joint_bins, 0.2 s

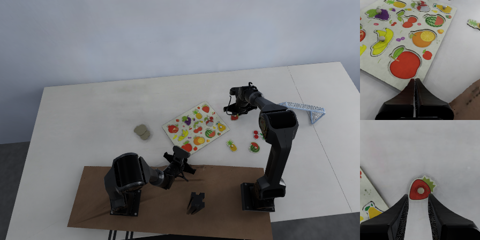R joints 4 118 -75 2 43 -1, 406 -266 50, 13 1 -99, 5 -100 0, 26. L joints -67 105 -23 -50 -39 12, 191 14 16, 61 -41 -68, -55 -83 0, 0. Camera -98 40 976, 46 -1 -89, -3 -100 -1

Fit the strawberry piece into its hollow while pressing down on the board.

128 128 129 128 128 128 65 128 128 128 128 128 128 0
